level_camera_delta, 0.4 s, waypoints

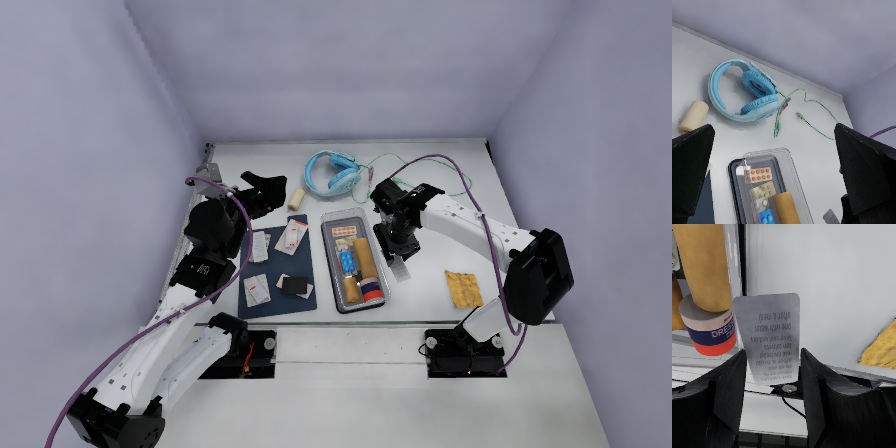R 163 731 320, -6 100 7, 94 4 33, 43. L -164 525 417, 17 1 99, 77 -62 -13, 96. Camera 846, 0 86 51, 100 0 0

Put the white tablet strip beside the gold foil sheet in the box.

R363511541504514500487 L500500500500500500500
